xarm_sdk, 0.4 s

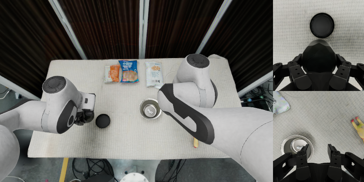R 488 -134 158, -6 1 -100, -55 -83 3, 41. L 395 295 124, 0 1 -100, -100 -9 0, 68. Camera 208 24 882, 41 3 -91, 10 -99 1
right.set_servo_cartesian([487.6, -133.9, 157.9, 178.6, 3.5, -33.7])
right.set_gripper_position(407)
left.set_servo_cartesian([394.8, 295.3, 124.1, 179.8, 0.4, -85.0])
left.set_gripper_position(679)

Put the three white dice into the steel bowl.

right.set_servo_cartesian([459.8, -179.1, 185.9, 179.3, 4.9, -33.5])
right.set_gripper_position(405)
left.set_servo_cartesian([391.5, 242.0, 113.0, 179.7, 0.4, -84.7])
left.set_gripper_position(278)
